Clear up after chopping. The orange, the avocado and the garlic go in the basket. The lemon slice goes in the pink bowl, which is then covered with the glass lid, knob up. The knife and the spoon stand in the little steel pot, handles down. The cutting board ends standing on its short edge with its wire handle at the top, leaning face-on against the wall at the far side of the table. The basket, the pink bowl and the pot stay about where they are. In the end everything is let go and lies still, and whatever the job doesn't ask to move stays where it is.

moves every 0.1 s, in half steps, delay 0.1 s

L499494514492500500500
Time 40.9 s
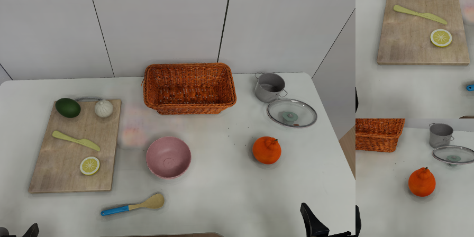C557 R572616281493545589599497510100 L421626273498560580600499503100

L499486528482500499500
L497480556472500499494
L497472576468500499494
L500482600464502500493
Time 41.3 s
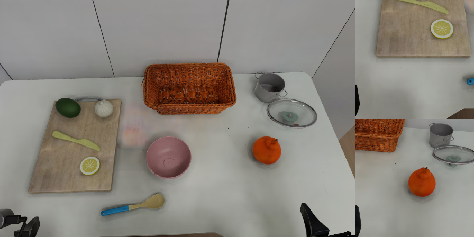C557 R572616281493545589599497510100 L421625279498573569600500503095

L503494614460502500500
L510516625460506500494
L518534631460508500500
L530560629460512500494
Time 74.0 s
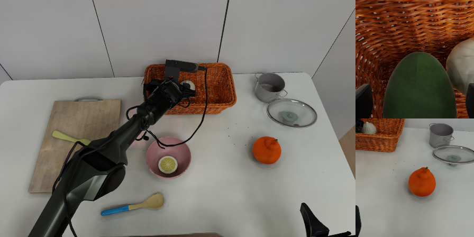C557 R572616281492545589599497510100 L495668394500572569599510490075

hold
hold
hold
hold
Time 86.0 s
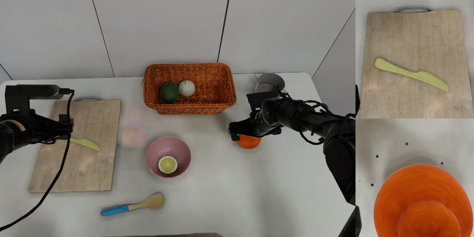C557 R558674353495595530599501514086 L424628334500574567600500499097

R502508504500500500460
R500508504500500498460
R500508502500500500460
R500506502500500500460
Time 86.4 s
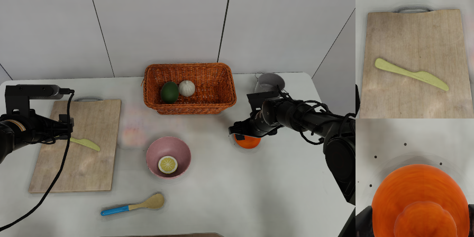C557 R558675353495595530599501514072 L424628334500574567600500499097

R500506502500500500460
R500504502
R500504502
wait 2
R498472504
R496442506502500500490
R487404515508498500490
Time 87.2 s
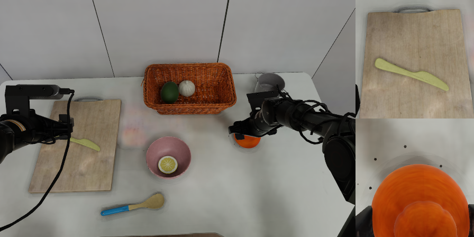C557 R558674354495595530599501514072 L424628334500574567600500499097

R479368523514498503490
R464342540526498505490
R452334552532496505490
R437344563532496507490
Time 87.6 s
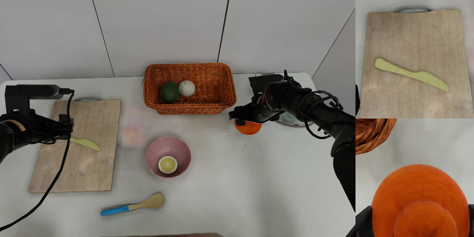C557 R554656361493592539599501514072 L424628334500574567600500499097

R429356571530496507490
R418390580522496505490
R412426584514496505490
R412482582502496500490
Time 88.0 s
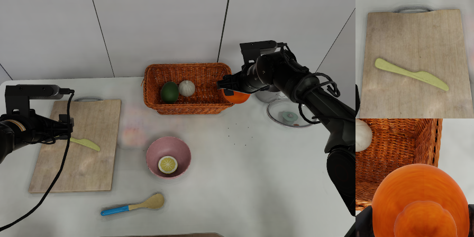C557 R542639376489585552599503516072 L424628334500574567600500499097

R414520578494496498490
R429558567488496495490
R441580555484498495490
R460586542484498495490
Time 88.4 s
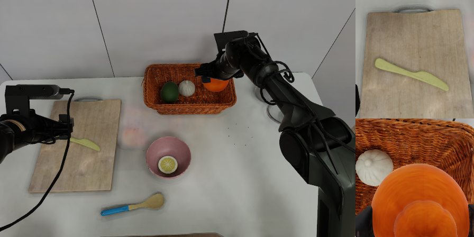C557 R530651390489588547598502518072 L424628334500574567600500499097

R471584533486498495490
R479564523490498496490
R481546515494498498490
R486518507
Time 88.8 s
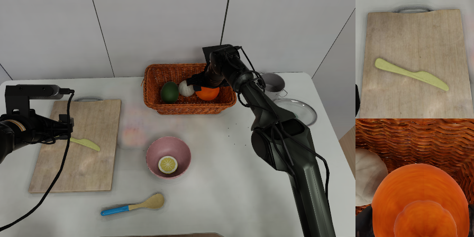C557 R527670396492592540598501517072 L424628334500574567600500499097

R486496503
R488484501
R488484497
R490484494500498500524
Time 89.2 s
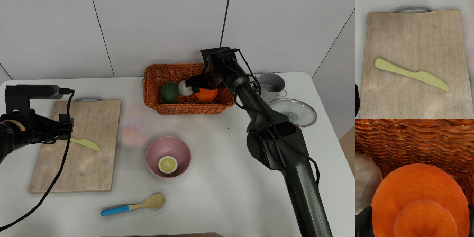C557 R527671397492591541598501517072 L424628334500574567600500499097

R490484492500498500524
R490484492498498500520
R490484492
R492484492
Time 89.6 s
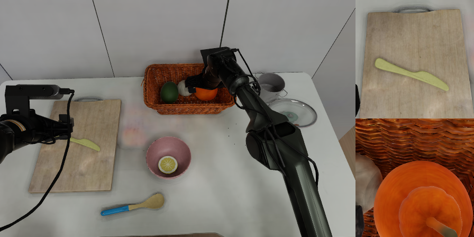C557 R526670397492591541598501518095 L424628334500574567600500499097

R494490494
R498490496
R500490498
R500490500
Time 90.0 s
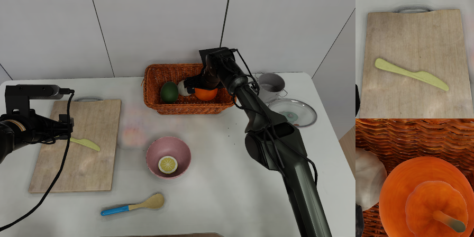C557 R526670396492591540598501518095 L424628334500574567600500499097

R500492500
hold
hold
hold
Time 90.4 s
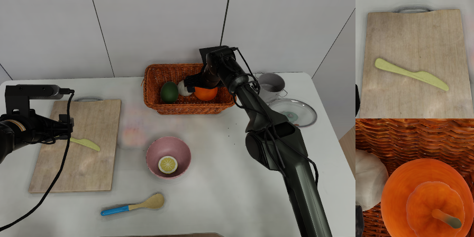C557 R525669396492591540598501518095 L424628334500574567600500499097

hold
R502470492502500500500
R505440484506500500500
R519406479514492501500
R527386483524484499500
R552396490538464492493
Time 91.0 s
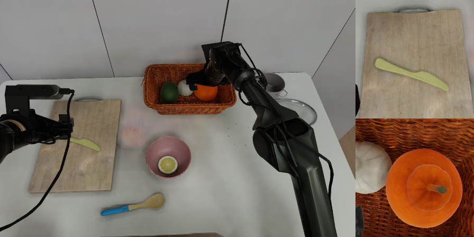C557 R527657391490590542597500522095 L424628334500574567600500499097

R574412495547450484493
R606448495555442470486
R625472490560440459486
R633494476556448448486
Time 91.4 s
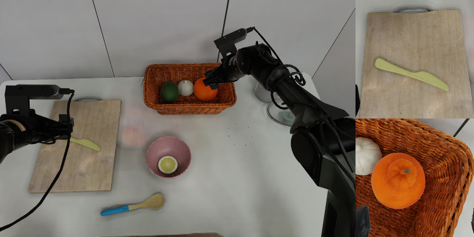C557 R541646388484578560584480549078 L424628334500574567600500499097

R636506464553458442486
R630512452543470440486
R627516444539478440486
R617524431531484439486
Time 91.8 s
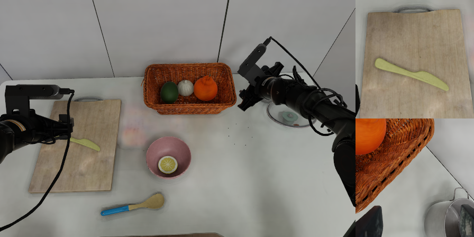C557 R562649378491567574560444558058 L424628334500574567600500499097

R612532421525484437486
R608542407515486433490
R607546399511490434495
R597540400505494438500
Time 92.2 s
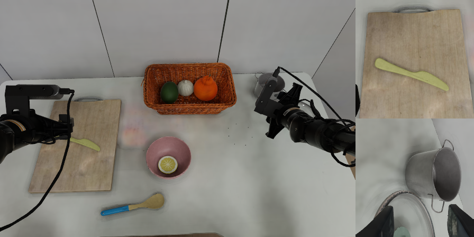C557 R579657362505561579529423557043 L424628334500574567600500499097

R586532408503496444500
R563518431502498458500
R546508452503500470500
R527500477505502484500
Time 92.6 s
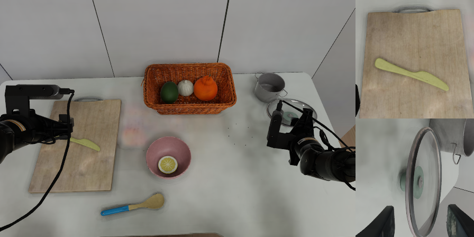C557 R589662349518559579506419559043 L424628334500574567600500499097

R518496493504504492500
R512496501
R510496500
R508498500
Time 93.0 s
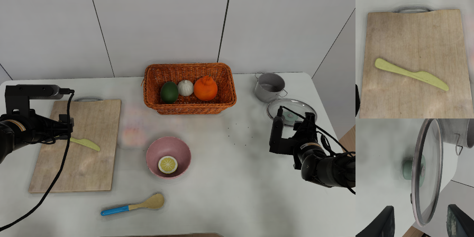C557 R591661347520557579504419558043 L424628334500574567600500499097

R506498500
R506498500
R504500500
R504502498
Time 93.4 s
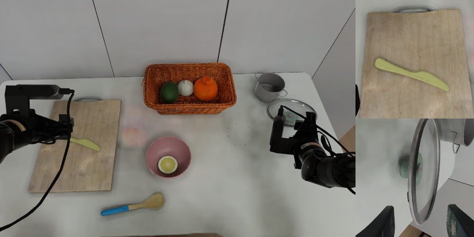C557 R591661348521556580504418557043 L424628334500574567600500499097

hold
hold
hold
hold
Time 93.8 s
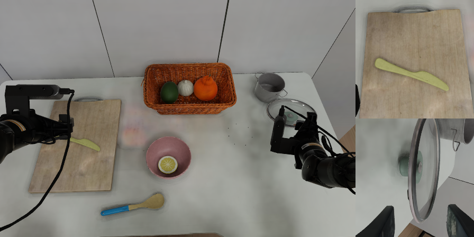C557 R591661348521556580505418557043 L424628334500574567600500499097

R503516514
R507528530
R510538544
R512536553
R508526544
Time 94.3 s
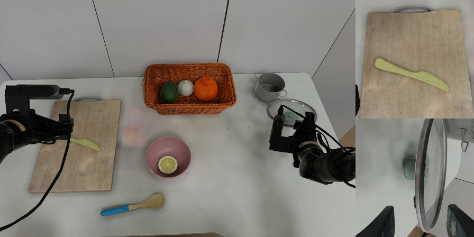C557 R593667352522557579506418557043 L424628334500574567600500499097

R504518534
R501508522
R499504514
R500500510500496500460
